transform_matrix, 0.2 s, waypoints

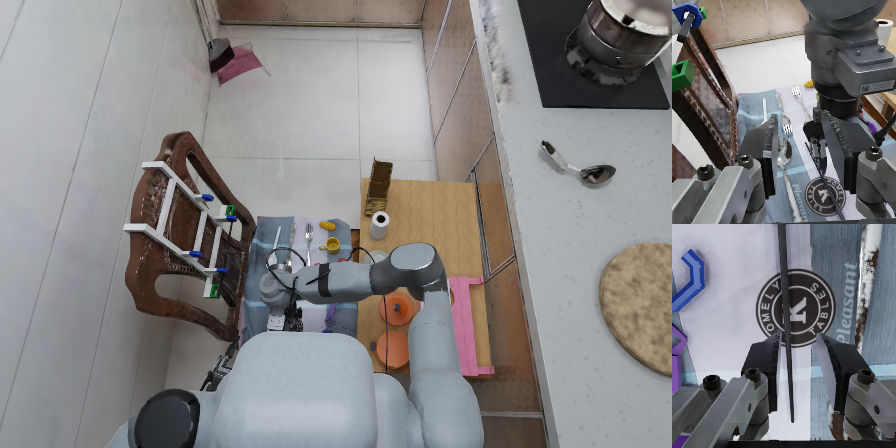R 278 117 98, -5 2 -100, 1 100 2, 26. L 181 196 330, 91 -19 -37, -20 -98 0, 28. Camera 28 -34 1420, 41 2 -91, 5 -100 1
right matrix: -0.999 0.011 -0.047 0.278 0.010 1.000 0.019 0.117 0.047 0.019 -0.999 0.098; gripper: 0.026
left matrix: 0.361 -0.203 0.910 0.181 -0.076 -0.979 -0.188 0.196 0.929 -0.001 -0.369 0.330; gripper: 0.028

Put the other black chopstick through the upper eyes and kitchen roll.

right matrix: -0.999 -0.016 -0.035 0.276 -0.016 1.000 -0.007 0.113 0.035 -0.006 -0.999 0.090; gripper: 0.025
left matrix: 0.363 -0.203 0.909 0.181 -0.076 -0.979 -0.188 0.196 0.929 -0.001 -0.371 0.330
